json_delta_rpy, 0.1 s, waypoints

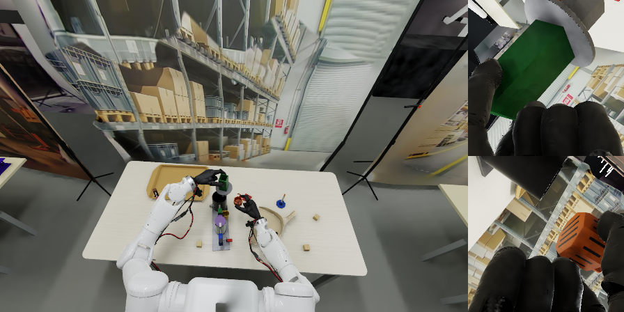R 518 -49 174, 22 94 27, -97 23 -1, 45, tips 4 -108 208, 10 -167 202, -3 -123 128, 10 -123 116, 29 -121 107. L 536 38 356, -20 -97 -17, 98 -20 0, 39, tips -9 119 223, -8 166 206, -14 122 126, 0 125 114, 14 123 106. Camera -74 -20 1255, 66 1 -75, 5 -100 3

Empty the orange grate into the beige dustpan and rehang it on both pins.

{"right": {"position": {"x": 8.3, "y": 40.6, "z": 10.7}, "rotation": {"roll": 2.6, "pitch": 0.5, "yaw": -0.1}, "grip": 0.41, "thumb": {"thumb_x": -0.2, "thumb_y": 0.0, "thumb_z": 0.0}, "index": {"index_x": -0.2, "index_y": -0.3, "index_z": 0.1}}, "left": {"position": {"x": -0.5, "y": -0.2, "z": 0.6}, "rotation": {"roll": 0.4, "pitch": -0.1, "yaw": 0.3}, "grip": 0.34, "thumb": {"thumb_x": -0.7, "thumb_y": 0.3, "thumb_z": 0.0}, "index": {"index_x": -0.1, "index_y": 0.2, "index_z": 0.1}}}
